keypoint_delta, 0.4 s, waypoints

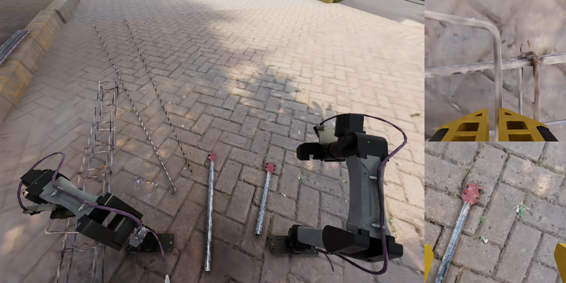R 404 549 383, 3 86 50, 100 -2 -2, 93. L -537 673 198, -33 94 -8, -21 0 98, 3. Camera 853, 0 78 63, 100 0 0

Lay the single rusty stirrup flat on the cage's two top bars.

R500500500 L522495522490494466497494478
